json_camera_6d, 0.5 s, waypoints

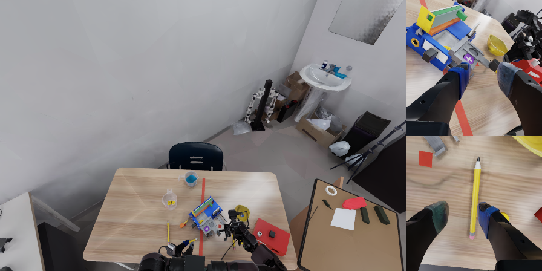R 165 547 1083, -3 48 88, 100 -6 7, 29. L -66 552 968, 57 -53 63, 73 -3 -68, 28. Camera 1238, 1 -67 -74
{"right": {"position": [0.165, 0.547, 1.083], "rotation": [-0.086, -0.877, 0.473, 0.996, -0.060, 0.071], "gripper": 0.029}, "left": {"position": [-0.066, 0.552, 0.968], "rotation": [-0.380, -0.848, -0.370, 0.730, -0.029, -0.683], "gripper": 0.028}}

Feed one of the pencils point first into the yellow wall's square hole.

{"right": {"position": [0.178, 0.574, 1.088], "rotation": [-0.021, -0.867, 0.498, 1.000, -0.015, 0.015], "gripper": 0.028}, "left": {"position": [-0.066, 0.552, 0.969], "rotation": [-0.379, -0.848, -0.370, 0.730, -0.028, -0.682], "gripper": 0.028}}
